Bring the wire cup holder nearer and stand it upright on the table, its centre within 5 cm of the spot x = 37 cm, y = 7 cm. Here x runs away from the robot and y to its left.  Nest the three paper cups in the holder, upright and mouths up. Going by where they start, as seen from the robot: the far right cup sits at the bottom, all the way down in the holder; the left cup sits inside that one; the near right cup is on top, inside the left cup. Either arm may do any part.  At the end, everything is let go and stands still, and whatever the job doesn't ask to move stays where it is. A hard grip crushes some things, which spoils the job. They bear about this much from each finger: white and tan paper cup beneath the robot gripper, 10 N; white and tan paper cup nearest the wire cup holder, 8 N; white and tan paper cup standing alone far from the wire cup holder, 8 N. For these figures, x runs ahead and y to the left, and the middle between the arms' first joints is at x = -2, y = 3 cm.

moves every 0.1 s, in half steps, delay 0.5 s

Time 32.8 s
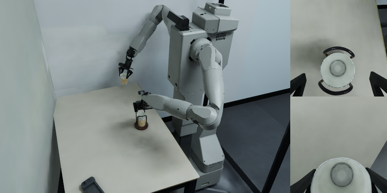C535 R461798752466582455419499559071e545682826 L500790628483580557596501527088e592735527

R526476431498484499500 L505496472500492500500
R525474424499484502500 L506496470501492503500
R523474428499484502500 L508498471502494501500
R525476428500484500500 L511498468502492501500
R523474429500484500500 L508496465500492500500
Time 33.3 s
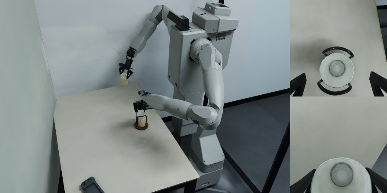C535 R462798750468583454418500558071e545682826 L501790628484580558596500528088e593734527

R521474427499484502500 L511496463500492500500
R524476426497484501500 L509496463502490501500
R526478426497484501500 L511494463502490501500
R523478428499484502500 L511498462500490500500
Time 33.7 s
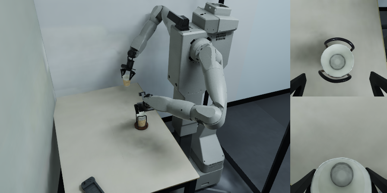C535 R468794737474583451413501549071e543684826 L502790622481579558595500532088e598732525

R524478426499484502500 L509496461500490500500
R525478424499482502500 L511496463502492501500
R525480424499482502500 L511496463502492501500
R525480424497484501500 L509496461500490500500
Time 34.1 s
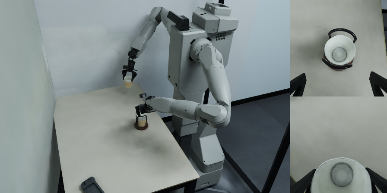C535 R472790724479583448408502540071e540687825 L504788616477579557593500538088e604728523

R525482424497484501500 L509496463499490502500
R526482426499484502500 L509494463501492503500
R525482424499484502500 L513496464502492501500
R527484423497482501500 L511496462500490500500
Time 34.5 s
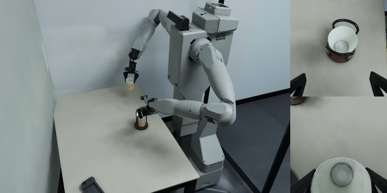C535 R477786710484583446405501530071e535692823 L506788609474578557590499543088e610723522

R525484422497482501500 L509496461500490500500
R525486424499484502500 L509494463500490500500
R525486422499484502500e459564460 L509494461499490502500
R528486421497484501500e460566458 L509496463501492503500
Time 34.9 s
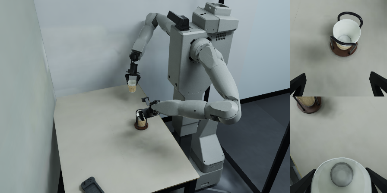C535 R482783697490583445402502520071e528699820 L507787603470577556588499548088e615719520

R534494421498482499500e458568451 L511496463502492501500
R547504419499480496500 L511496463500490500500
R535496425498484499500 L509496463499490502500
R513492451497490501500 L505498472499494502500
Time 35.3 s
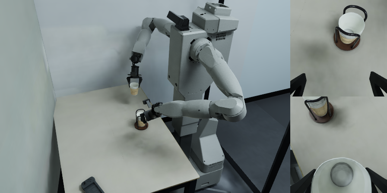C535 R486781683495583444400501510071e519708814 L509786596466576555584499554088e621714519

R508492460497492501500 L505498479500496500500
R505498468501494503500 L502496482500496500500
R507498467501494503500 L504496482
R512496466497494501500e471502473 L502498482500496500500
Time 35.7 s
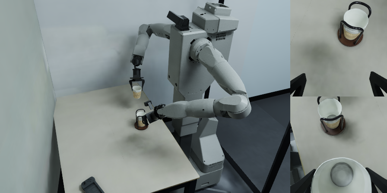C535 R493780668502583444400502498071e512719805 L511785590462575554581499558088e625709519

R504496476499496502500e473490480 L502500484
R496492482499496502500 L502500488499496502500
R488488479 L501498490
R500496481 L503498491
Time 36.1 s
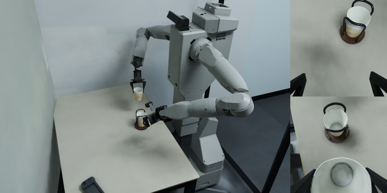C535 R495779661505582444400502493071e507724799 L512784586461575553580499560088e628706519

R506498483500496500500 L503498492500498500500
R505500487e479488486 L501498492
R499500491e484484492 L500500494
R490490492
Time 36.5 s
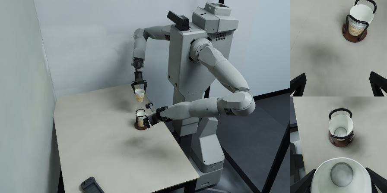C535 R497779657507582444401502490071e503724795 L512784584459575552578500562088e629705519

R486488493496500505500
R494498498
R496498499
hold
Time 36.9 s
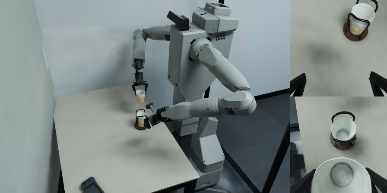C535 R499780655510583445401504488071e500725793 L513784583458575552578500563088e630704519

hold
R502500477
R506500453499500497500
R512498430
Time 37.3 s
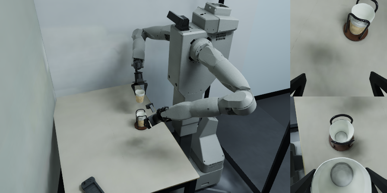C535 R498778654508582444401502488071e499724792 L513784583458575552578500563088e630704519

R517498421e452524424
R516500436e455508434
R512498436501498496500
R500492426
R504504440
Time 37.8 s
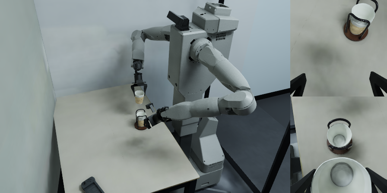C535 R497778649508582444401501488071e496726788 L513784583458575552578500563088e630704519

R517530451e471496450
R516558465500498494500e474490459
R499550478
R484544484
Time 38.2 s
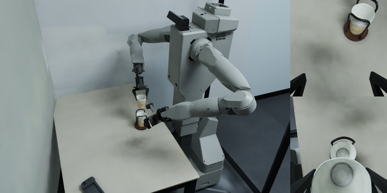C535 R499779636509582444401503488071e489730775 L513784583458575552578500563088e630704519

R493560495
R502556501
R508552503
R503544499
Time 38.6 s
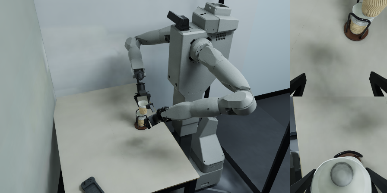C535 R503787628513582444401507487071e485732766 L513784583458575552578500563088e630704519

R503536497
R500532500
R504522499
R504518499
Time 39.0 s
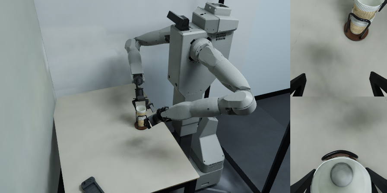C535 R500797627510582444401505489071e485734764 L513784583458575552578500563088e630704519

R504510499500498500520
R504508501502500501520
R506506502503500499514
R504502499
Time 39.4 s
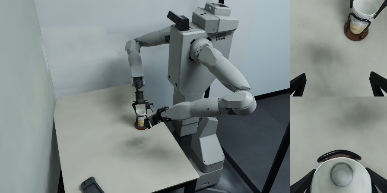C535 R500803626510582444401504489071e486736763 L513784583458575552578500563088e630704519

hold
hold
hold
R500488506
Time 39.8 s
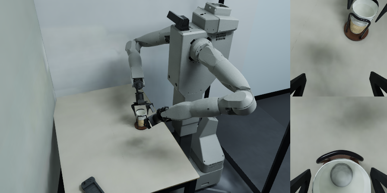C535 R500804626510582443401504488087e486737763 L513784583458575552578500563088e630704519

R499474510497500501500
R497454520
R495438528495500502500
R489424538e511468555
R488418547495500502500
R492420554495502502500
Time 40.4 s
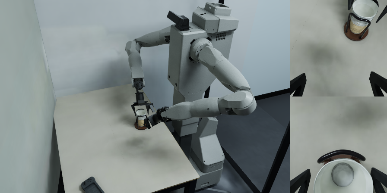C535 R501804626511582444401505488088e486736763 L513784583458575552578500563088e630704519

R495426562496502501500
R491424562495500502500
R486422563494500504500
R488452540
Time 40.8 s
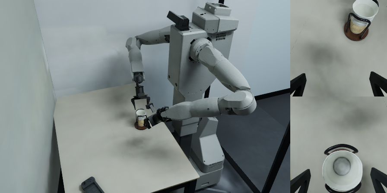C535 R500791631509580441401503487088e487732770 L513784583458575552578500563088e630704519

R494482517e504476518
Re496490499
R505498498
R499494496
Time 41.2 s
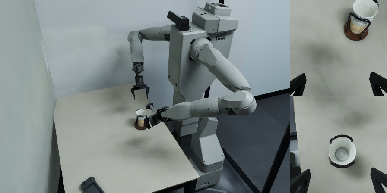C535 R499777642509579439401502487088e491723782 L513784583458575552578500563088e630704519

R499496497
hold
hold
hold
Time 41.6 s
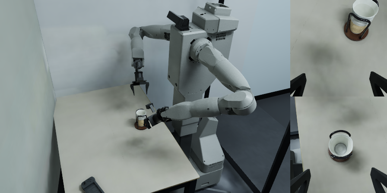C535 R498773647508578439401501488088e493718788 L513784583458575552578500563088e630704519

hold
hold
hold
hold
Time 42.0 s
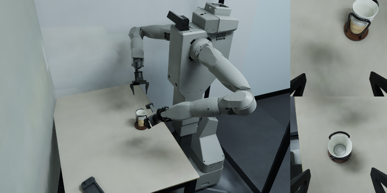C535 R498773646508578438401500488088e493718788 L513784583458575552578500563088e630704519

hold
hold
hold
hold
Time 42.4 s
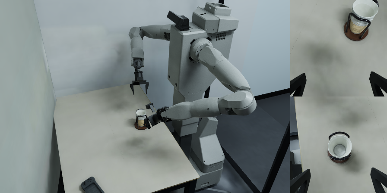C535 R498772646508578438401500488088e492718788 L513784583458575552578500563088e630704519

hold
hold
hold
hold
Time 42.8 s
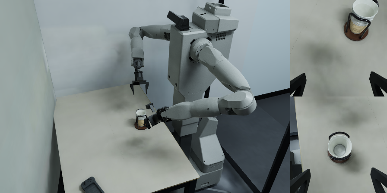C535 R498772646508578438401500488088e492718788 L513784583458575552578500563088e630704519

done
